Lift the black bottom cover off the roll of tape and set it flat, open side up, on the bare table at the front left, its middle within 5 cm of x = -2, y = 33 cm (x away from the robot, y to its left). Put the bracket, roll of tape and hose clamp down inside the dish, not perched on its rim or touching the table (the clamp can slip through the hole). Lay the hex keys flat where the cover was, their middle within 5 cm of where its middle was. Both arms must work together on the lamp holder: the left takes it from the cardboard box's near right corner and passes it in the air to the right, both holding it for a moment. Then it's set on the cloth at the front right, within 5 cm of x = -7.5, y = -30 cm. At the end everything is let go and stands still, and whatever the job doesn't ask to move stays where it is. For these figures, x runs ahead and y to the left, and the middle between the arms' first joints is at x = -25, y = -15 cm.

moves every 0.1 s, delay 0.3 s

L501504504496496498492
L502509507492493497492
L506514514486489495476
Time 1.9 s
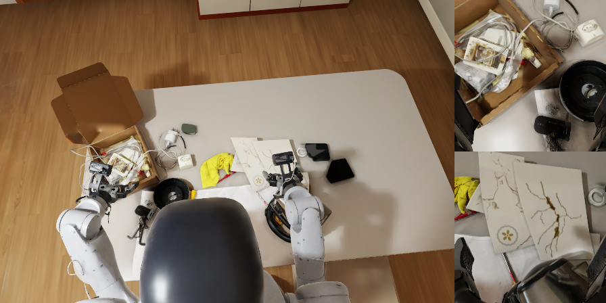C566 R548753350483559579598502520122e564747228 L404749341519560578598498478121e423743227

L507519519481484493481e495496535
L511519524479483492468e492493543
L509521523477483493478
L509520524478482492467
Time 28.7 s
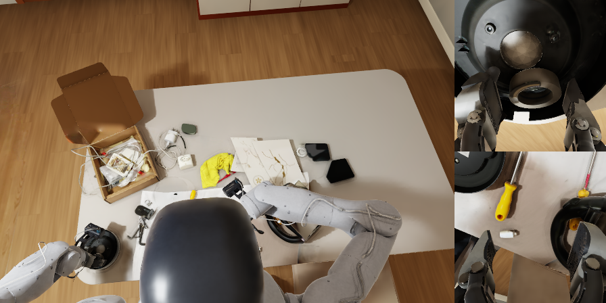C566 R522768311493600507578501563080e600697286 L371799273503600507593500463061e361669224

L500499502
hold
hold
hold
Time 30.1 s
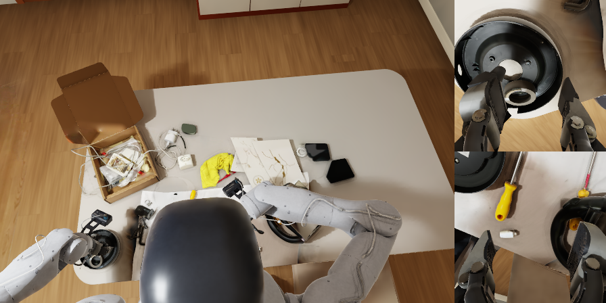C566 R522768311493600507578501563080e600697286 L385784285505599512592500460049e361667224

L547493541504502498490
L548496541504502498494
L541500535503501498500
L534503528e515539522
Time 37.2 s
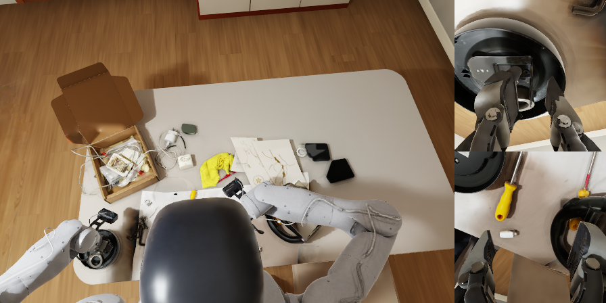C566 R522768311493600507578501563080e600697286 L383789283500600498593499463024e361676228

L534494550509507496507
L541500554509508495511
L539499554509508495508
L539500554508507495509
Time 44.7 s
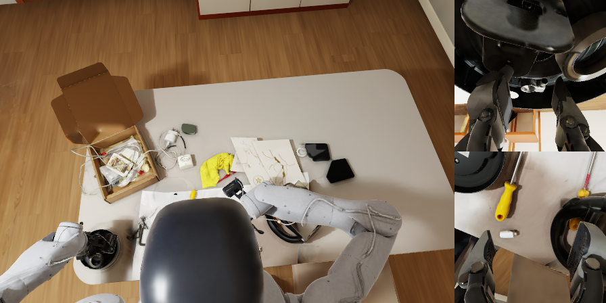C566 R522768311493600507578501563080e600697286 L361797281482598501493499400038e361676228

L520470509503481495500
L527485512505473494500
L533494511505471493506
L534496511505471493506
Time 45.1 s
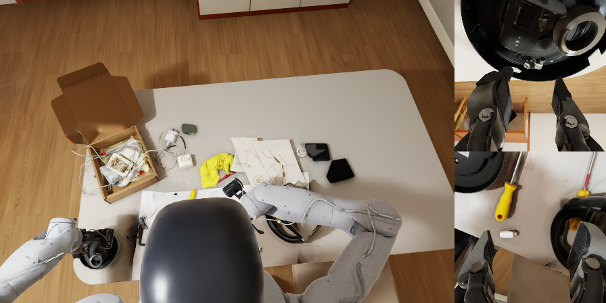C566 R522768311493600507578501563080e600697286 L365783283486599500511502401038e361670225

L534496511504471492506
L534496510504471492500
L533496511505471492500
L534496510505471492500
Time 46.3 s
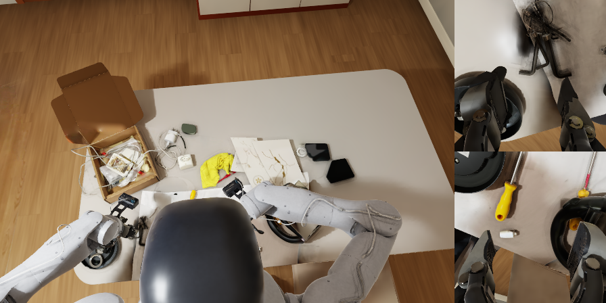C566 R522768311493600507578501563080e600697286 L409784299506599513592500460049e362684233

L499502498
L499501498
hold
hold
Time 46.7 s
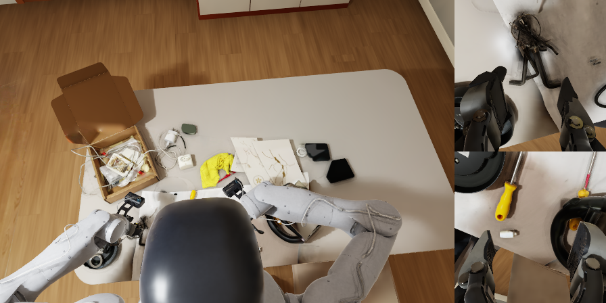C566 R522768311493600507578501563080e600697286 L410786300505599514592500461049e363688234

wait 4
L499508499496500502500
L499517498492501503500
L502525499491502503500
L501530499491502504500
L502526500495501502500
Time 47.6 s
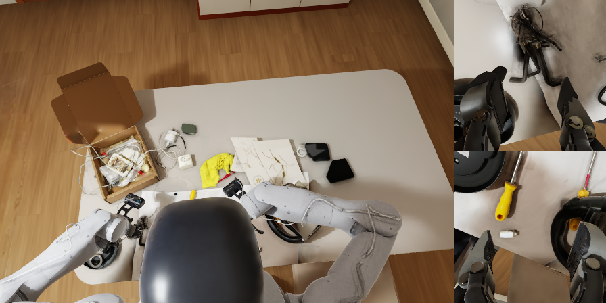C566 R522768311493600507578501563080e600697286 L409788299503600509592501460049e364691235

L503519502
L501514501
L502513499
L502507499499500500460
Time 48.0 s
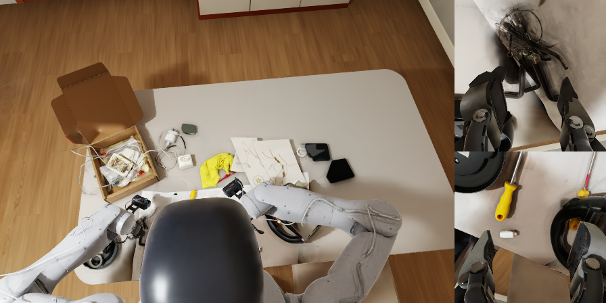C566 R522768311493600507578501563080e600697286 L409798299499600499591500459049e367699241

L502503499500500500460
L504502498499500499463
L504501498499500499470
L503502498500500499470
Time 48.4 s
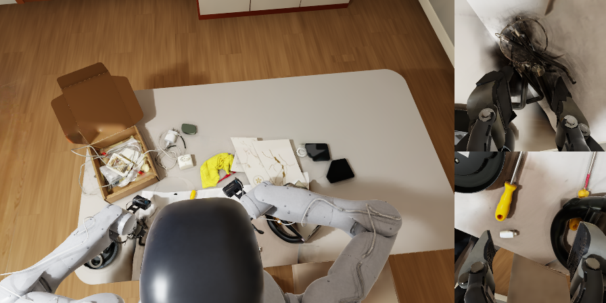C566 R522768311493600507578501563080e600697286 L409802299499600500591501459031e368701241

L503502498500500500470
L503502498
L503502498
L503502498
L503502498
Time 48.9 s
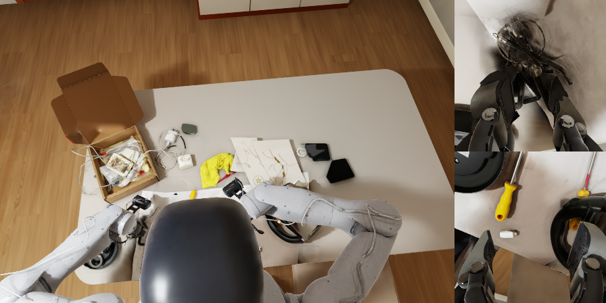C566 R522768311493600507578501563080e600697286 L409801299499600500591501459031e368701241

L503502498
L503502498
L503502498
L503502498
L503490498
L503479498
L512474516
L523474534501498500490
L537483549502497499490
L541492556502497499490
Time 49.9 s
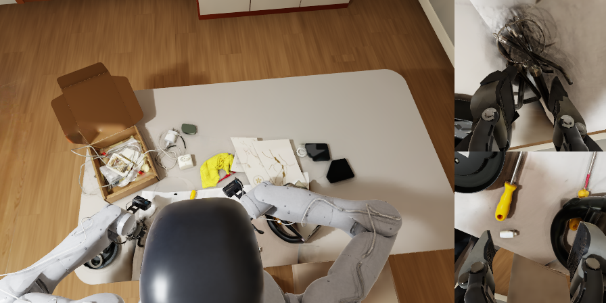C566 R522768311493600507578501563080e600697286 L410797298499600498591500459031e368700242

L544497557501497499490
L544498556501497499490
L535506545501497499490
L526515533e530502531
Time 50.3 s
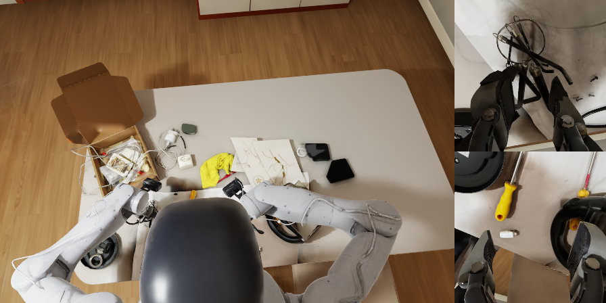C566 R522768311493600507578501563080e600697286 L425792319499600498593500463031e379708257

L513519516e517498519
L504515507
L500513502
L502511501
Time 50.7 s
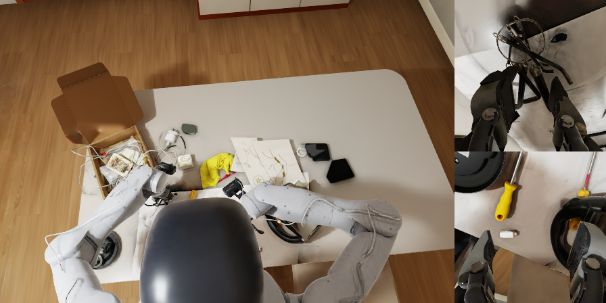C566 R522768311493600507578501563080e600697286 L435796332500600499594499466031e390712269

L502506500500500500514
L502502500500500500514
L502500501500500500512
hold
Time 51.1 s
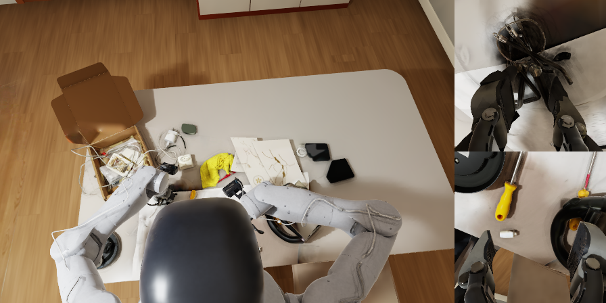C566 R522768311493600507578501563080e600697286 L435801333500600499594500466031e393713271

hold
hold
hold
hold
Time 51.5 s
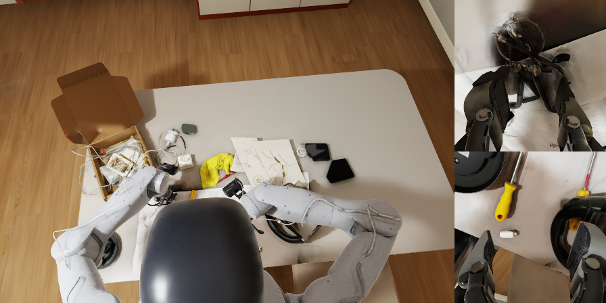C566 R522768311493600507578501563080e600697286 L435801333500600499594500466043e393712271

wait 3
L500491500
L500482500
L498470499503500499507
L496462498505500498507
L492456495510500496520e465476482
L490453493514500495517e460473474
L488460491512501496520
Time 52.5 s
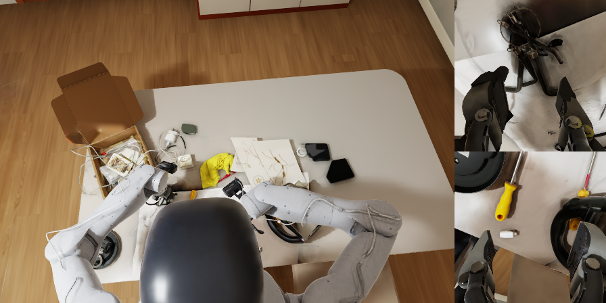C566 R522768311493600507578501563080e600697286 L435793333500600500594500466048e388709269

L492468491510501496512
L494480493507500498511
L496488495504500499505
L499494498
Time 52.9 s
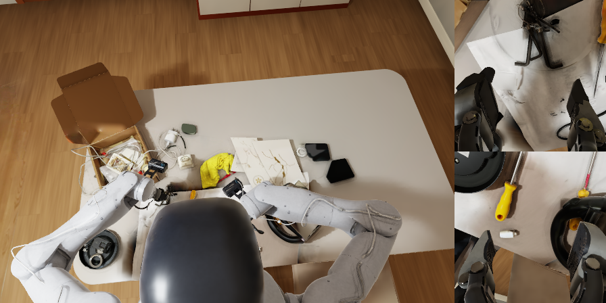C566 R522768311493600507578501563080e600697286 L432774330507598519594500466075e375701260

L499498499
hold
hold
hold
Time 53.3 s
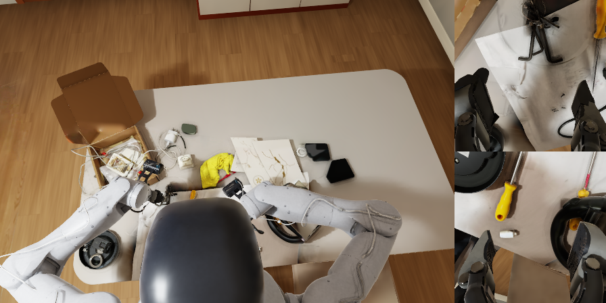C566 R522768311493600507578501563080e600697286 L431771329508597522594501465079e372698256

hold
hold
hold
hold
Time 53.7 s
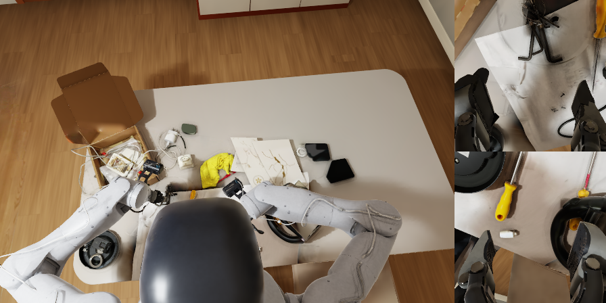C566 R522768311493600507578501563080e600697286 L431771329508597522594501465079e372698256

hold
hold
hold
hold
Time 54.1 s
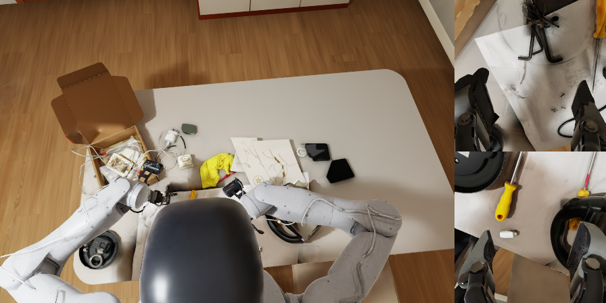C566 R522768311493600507578501563080e600697286 L431771329508597522594501466079e372698256

hold
hold
hold
hold
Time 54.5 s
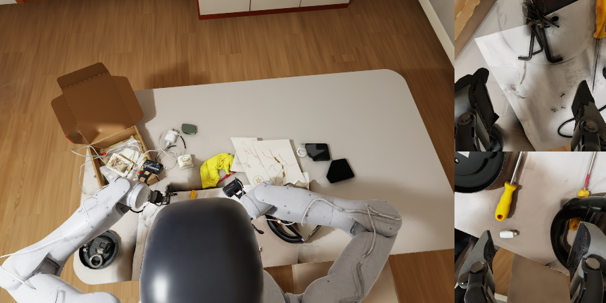C566 R522768311493600507578501563080e600697286 L431771329508597522594501466079e372698256

done
